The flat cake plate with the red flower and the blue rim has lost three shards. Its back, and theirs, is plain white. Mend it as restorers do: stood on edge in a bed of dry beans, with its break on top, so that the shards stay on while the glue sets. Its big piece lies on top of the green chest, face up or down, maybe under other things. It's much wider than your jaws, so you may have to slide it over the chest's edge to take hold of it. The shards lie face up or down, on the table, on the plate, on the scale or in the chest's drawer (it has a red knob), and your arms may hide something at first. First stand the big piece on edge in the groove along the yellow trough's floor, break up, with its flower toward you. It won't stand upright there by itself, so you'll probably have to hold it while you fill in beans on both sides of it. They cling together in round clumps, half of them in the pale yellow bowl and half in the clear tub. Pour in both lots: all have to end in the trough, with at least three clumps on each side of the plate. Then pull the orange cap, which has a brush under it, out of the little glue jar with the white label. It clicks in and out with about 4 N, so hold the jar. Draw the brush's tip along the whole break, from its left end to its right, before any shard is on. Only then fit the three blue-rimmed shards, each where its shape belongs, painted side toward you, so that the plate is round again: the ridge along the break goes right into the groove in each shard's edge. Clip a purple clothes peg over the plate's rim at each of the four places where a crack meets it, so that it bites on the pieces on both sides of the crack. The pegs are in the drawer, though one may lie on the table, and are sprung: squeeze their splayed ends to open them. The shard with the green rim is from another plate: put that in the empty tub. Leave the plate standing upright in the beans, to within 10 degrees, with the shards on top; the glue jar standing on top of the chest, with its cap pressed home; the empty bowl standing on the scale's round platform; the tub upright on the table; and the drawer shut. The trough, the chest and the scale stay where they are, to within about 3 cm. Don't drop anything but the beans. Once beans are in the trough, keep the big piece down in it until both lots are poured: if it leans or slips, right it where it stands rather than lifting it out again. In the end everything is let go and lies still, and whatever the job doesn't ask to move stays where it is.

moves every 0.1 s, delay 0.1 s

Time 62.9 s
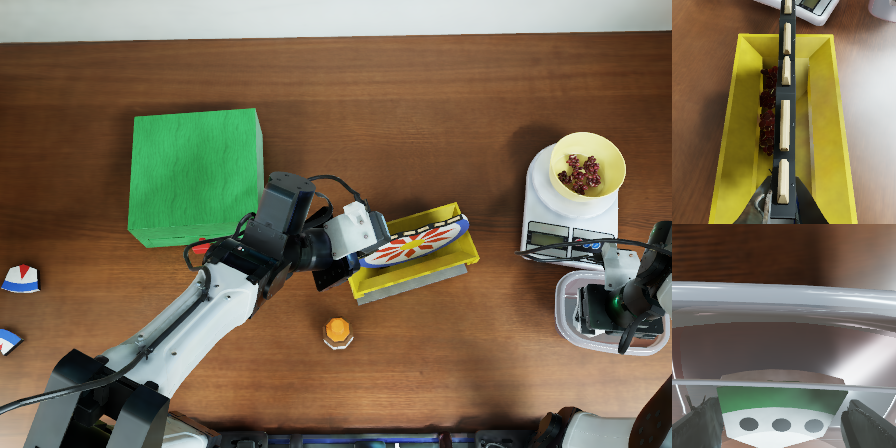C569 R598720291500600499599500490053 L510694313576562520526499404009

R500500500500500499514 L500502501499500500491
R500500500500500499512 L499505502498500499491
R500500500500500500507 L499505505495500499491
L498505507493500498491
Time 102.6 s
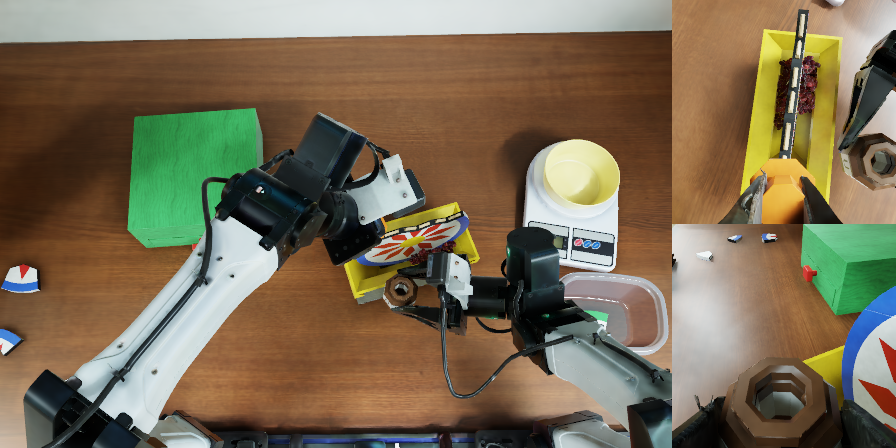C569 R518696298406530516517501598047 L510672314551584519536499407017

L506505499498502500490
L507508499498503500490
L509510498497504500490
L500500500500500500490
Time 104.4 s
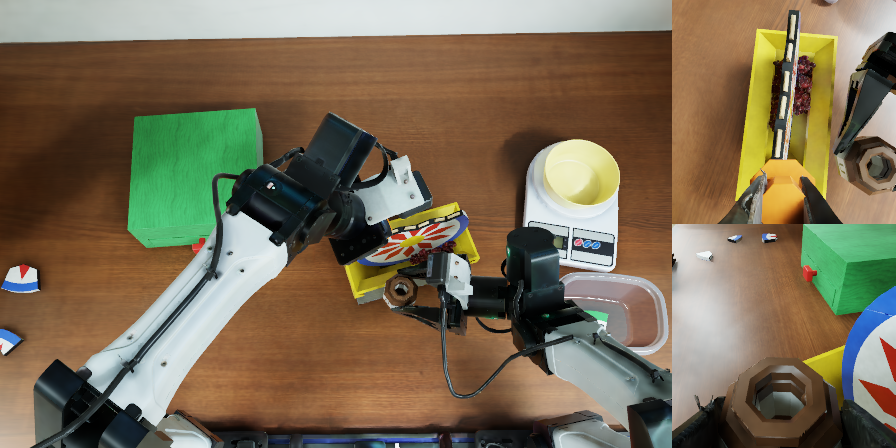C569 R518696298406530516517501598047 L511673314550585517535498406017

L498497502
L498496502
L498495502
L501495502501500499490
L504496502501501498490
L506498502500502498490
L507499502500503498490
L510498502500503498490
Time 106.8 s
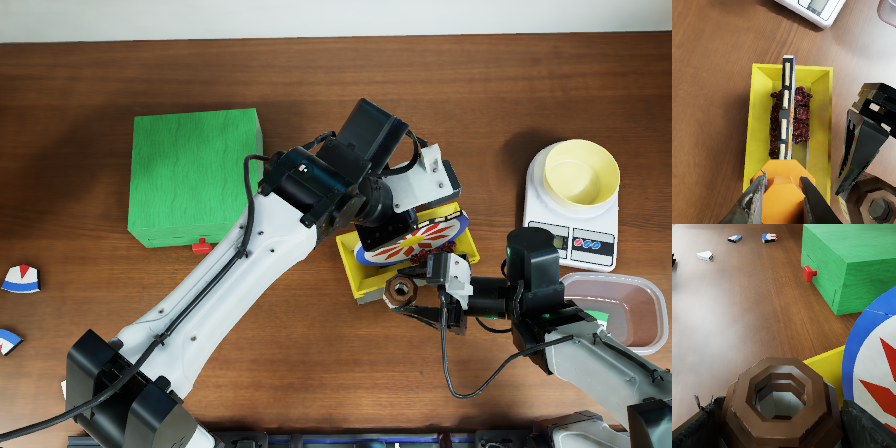C569 R518696298406530516517501598047 L520672317552584516530499405017

L509502499499504499490
L510501499499504499490
L511501500499504499490
L510502499499504499490
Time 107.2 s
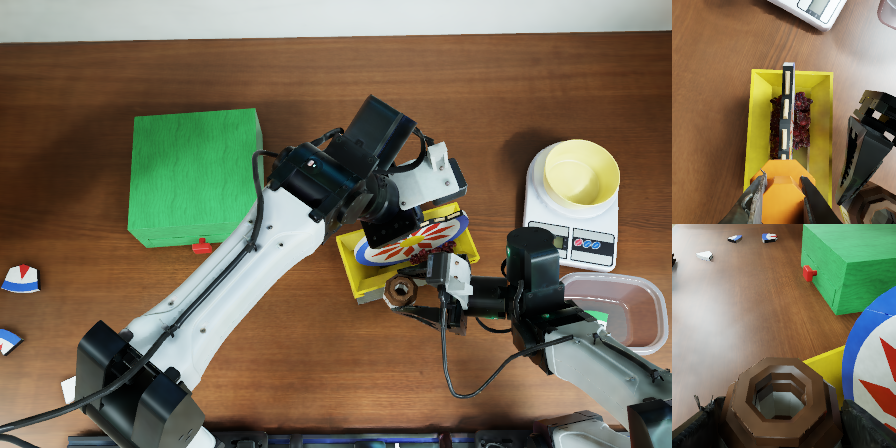C569 R518696298406530516517501598047 L522672318553584515529499404017

L509501498500504499490
L510499499500504498490
L511496500501504498490
L511496500501504498490
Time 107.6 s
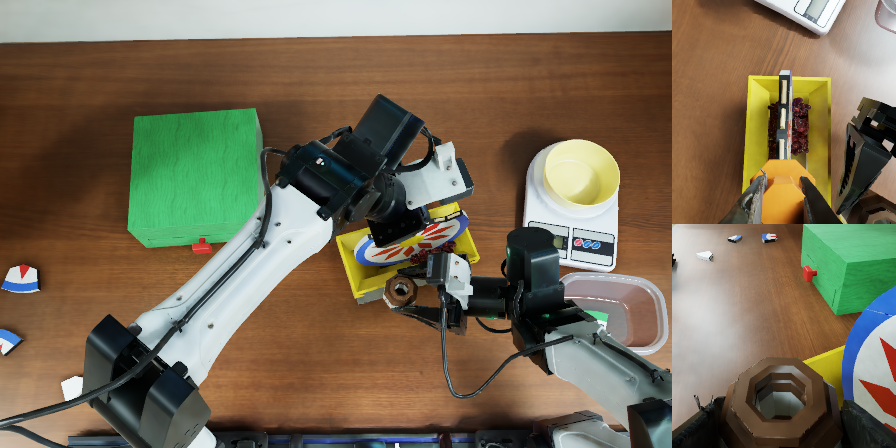C569 R518696298406530516517501598047 L524672319553584514528499404017

L512496500501504498490
L512496500501504498490
L511497500500504498490
L511497500500504498490
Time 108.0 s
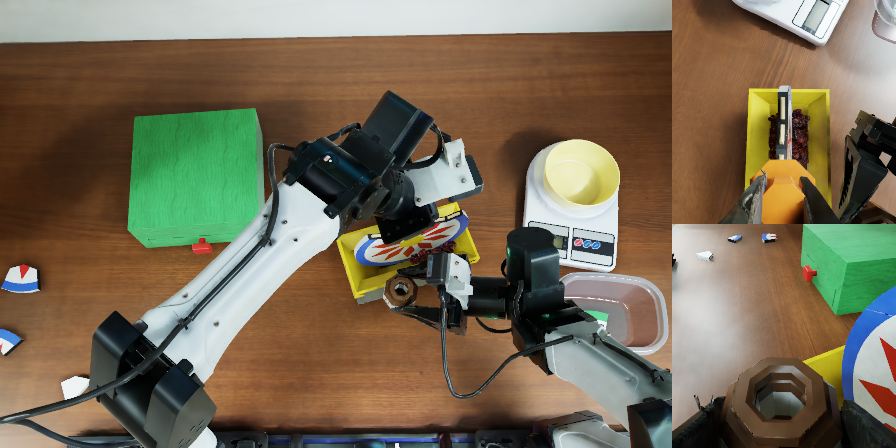C569 R518696298406530516517501598047 L527671319554583515526500404017

L511499500500504498490
L512501499500504499490
L512502500499504499490
L513502501499504499490
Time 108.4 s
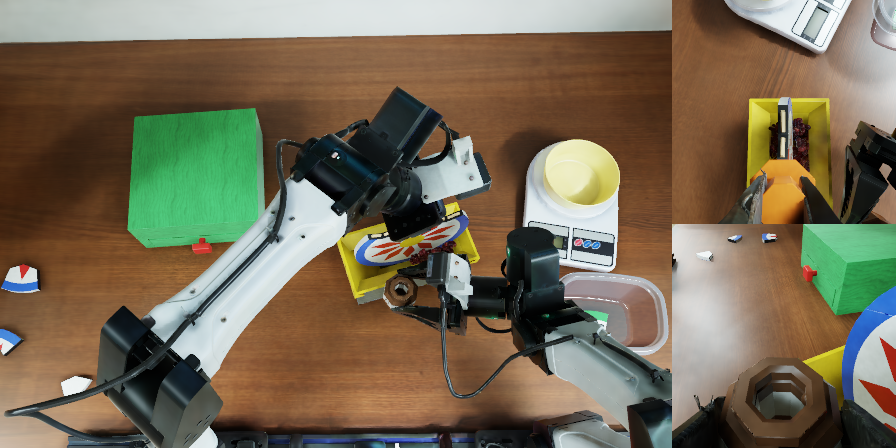C569 R518696298406530516517501598047 L530670320555582515525501403017

L512503501499504499490
L512503499499504499490
L511503499499504499490
L511502499500504499490
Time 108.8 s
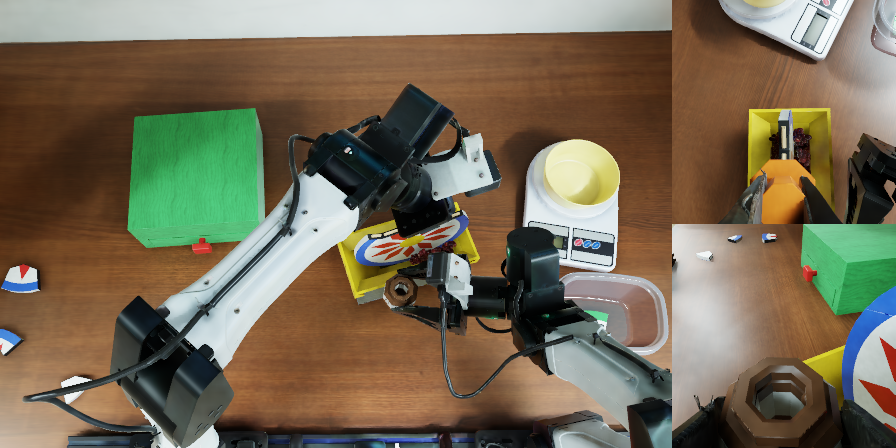C569 R518696298406530516517501598047 L532671321555582514524501403017

L511500499500504498490
L512498499500504498490
L512497500501504498490
L512497500501504498490
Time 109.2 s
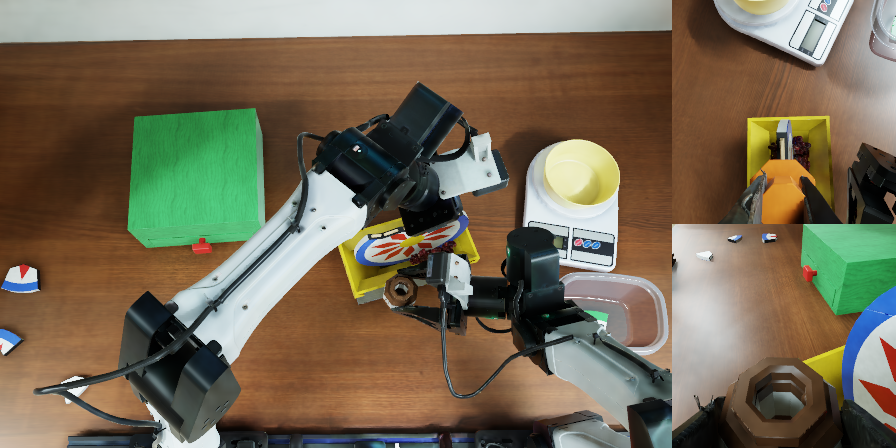C569 R518696298406530516517501598047 L535671321556582514523501403017

L512497500500504498490
L512497500501504498490
L511498499500504498490
L511498499500504498490
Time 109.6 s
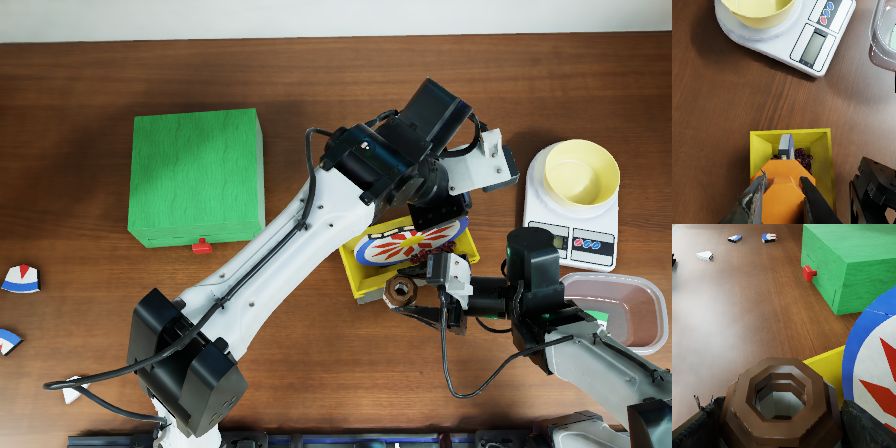C569 R518696298406530516517501598047 L538669322557581515521502402017

L511498500500504498490
L511499499500504498490
L509501498500504499490
L507502497499504499490
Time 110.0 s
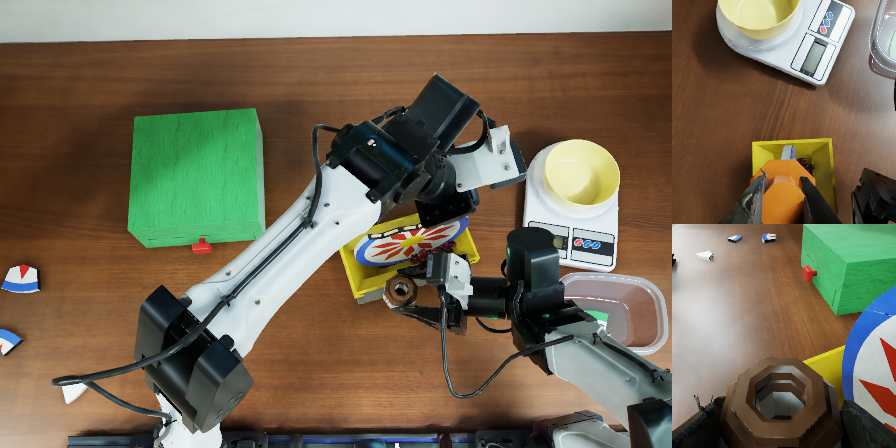C569 R518696298406530516517501598047 L540668323558580515521503402017

L505502497499503499490
L504501497499503499490
L504501497499503499490
L504501497499503499490
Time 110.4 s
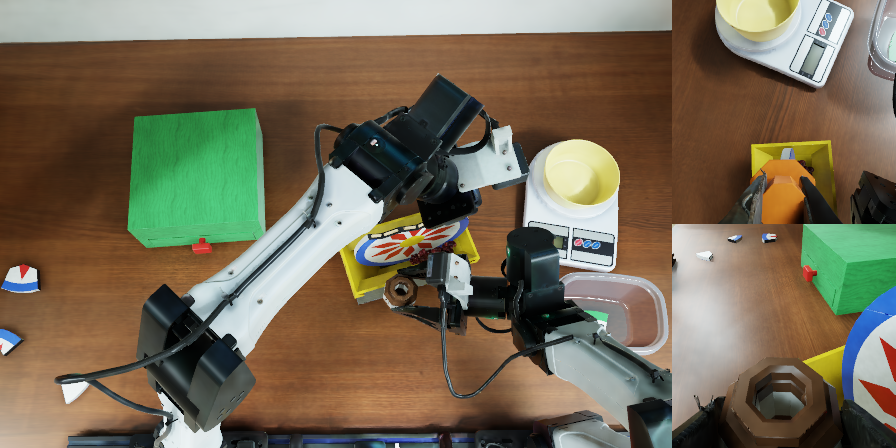C569 R518696298406530516517501598047 L541668323558580515520503402017

L503502497
L502501498
hold
hold
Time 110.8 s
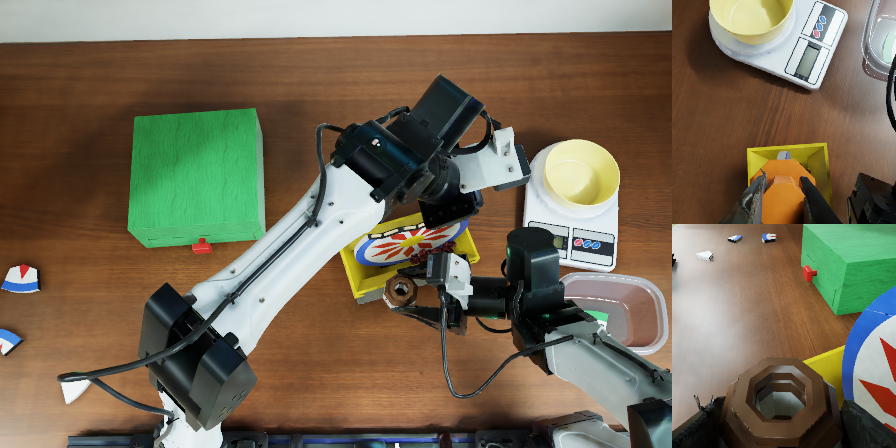C569 R518696298406530516517501598047 L541668322559580513518502402017

hold
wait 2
L500493500
L500486500
L491479491501502500490
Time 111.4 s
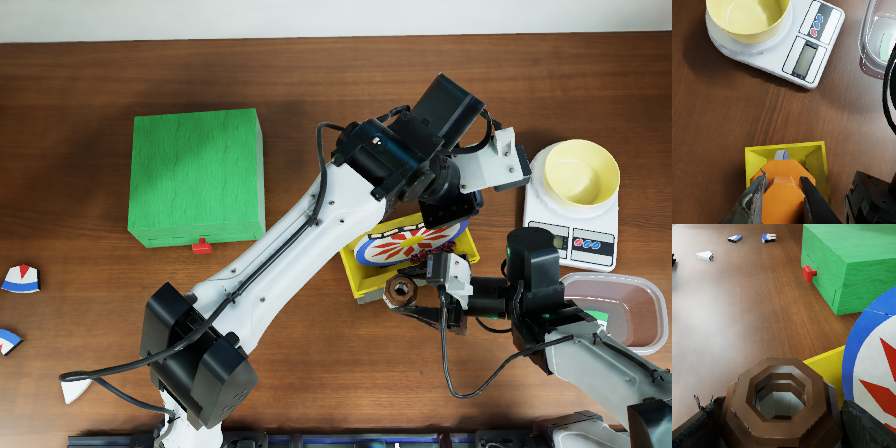C569 R518696298406530516517501598047 L541667322559580512518502402017

L481476482501504500490
L472477474501505500490
L467472470503506498490
L463475466502506498490
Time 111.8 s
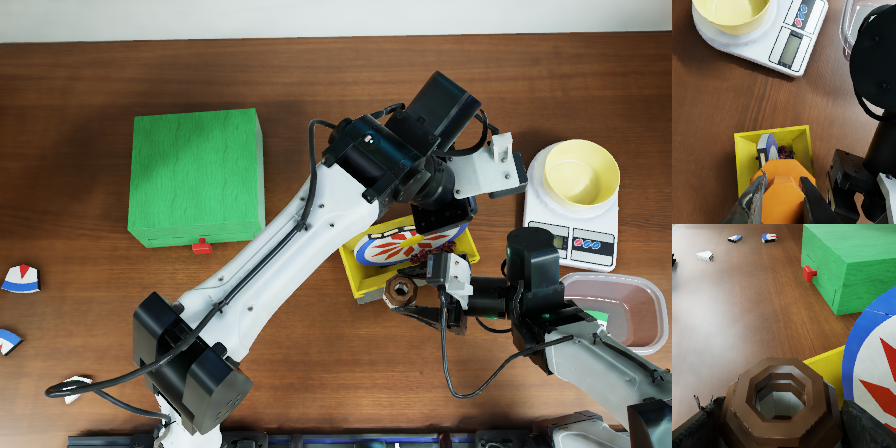C569 R518696298406530516517501598047 L537663316557582508513500401017

L470486475501504499490
L469492478500504500490
L466495476499504501490
L461493471499505501490
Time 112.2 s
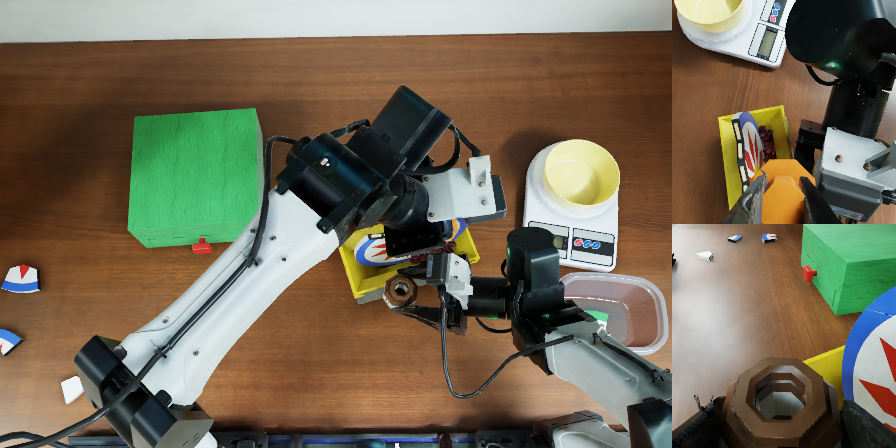C569 R518696298406530516517501598047 L527658306558582503506500400017

L470490478501504500490
L473498478501506500490
L474510476499509501490
L481523482497510502490
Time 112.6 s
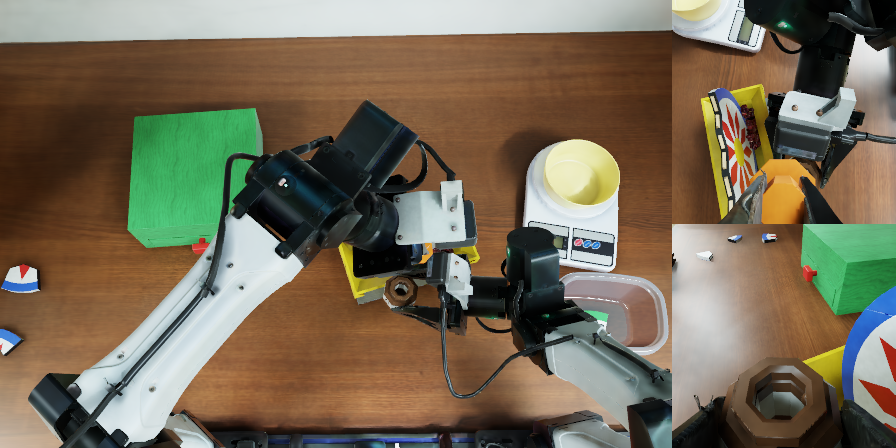C569 R518696298406530516517501598047 L520656300557582500500501400017

L492524491499510501490
L499524496499509501490
L501522499499507501490
L501523500498506501490
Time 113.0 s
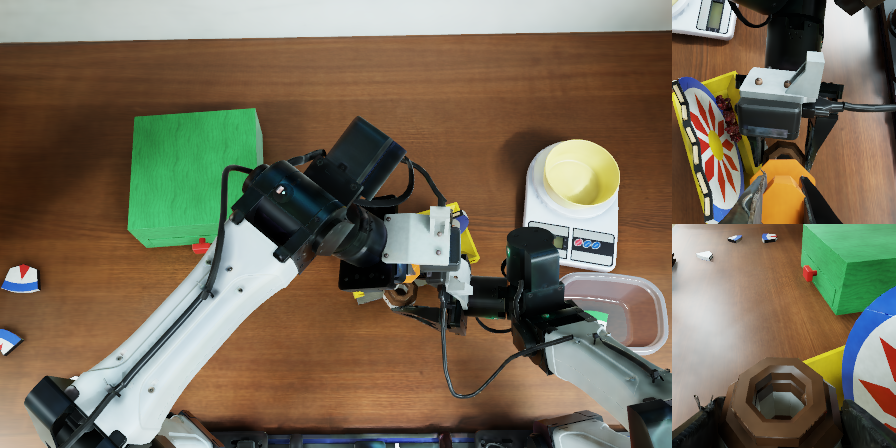C569 R518696298406530516517501598047 L518662296556583494490499401017

L500521500498504501490
L499518499498503501490
L499516499498503501490
L500517500498503501490
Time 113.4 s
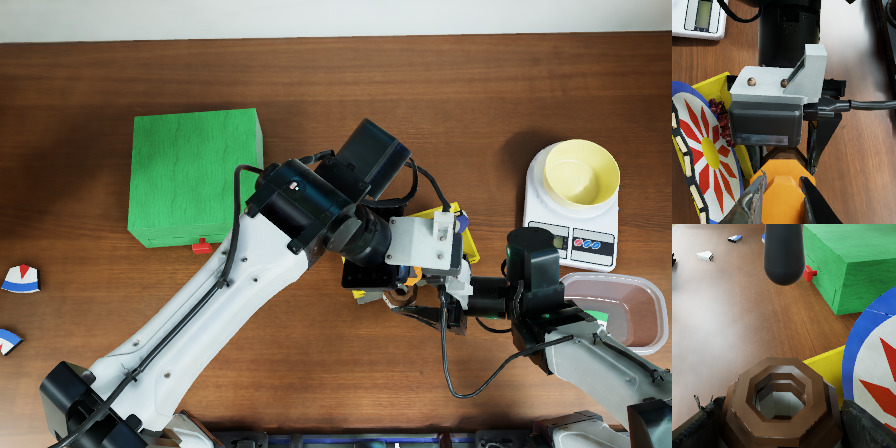C569 R518696298406530516517501598047 L519665296555583490485499401017

L500518500498503501490
L500518499498502501490
L499515499
L497512499
